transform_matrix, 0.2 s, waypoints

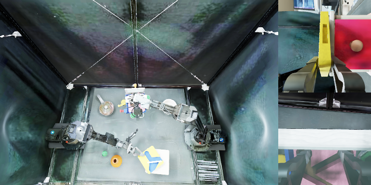R 268 1 139, 37 4 -93, 9 -100 -1, 58. L -138 -56 120, -34 -94 1, 0 -1 -100, 18. Camera -188 -37 1241, 41 1 -91, 1 -100 -1
right matrix: 0.925 0.092 0.370 0.268 0.081 -0.996 0.044 0.001 0.372 -0.011 -0.928 0.139; gripper: 0.058
left matrix: -0.941 0.002 -0.338 -0.138 0.338 -0.009 -0.941 -0.056 -0.005 -1.000 0.008 0.120; gripper: 0.018

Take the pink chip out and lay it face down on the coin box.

right matrix: 0.926 0.089 0.368 0.268 0.080 -0.996 0.040 0.000 0.370 -0.008 -0.929 0.136
left matrix: -0.942 0.002 -0.336 -0.138 0.336 -0.010 -0.942 -0.055 -0.005 -1.000 0.009 0.120; gripper: 0.004
